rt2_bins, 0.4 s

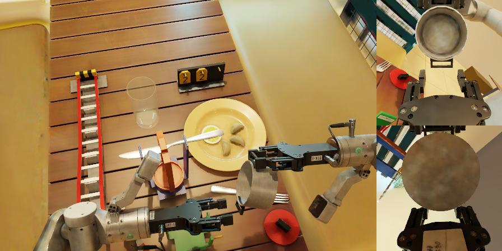R 326 -94 267, 8 100 2, -69 4 72, 39. L 261 -12 198, -5 -100 1, -70 4 72, 51. Camera 113 78 809, 49 -9 -87, -18 -98 0

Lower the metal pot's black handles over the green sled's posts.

0 128 128 128 128 128 128 158 129 119 131 128 128 128 68
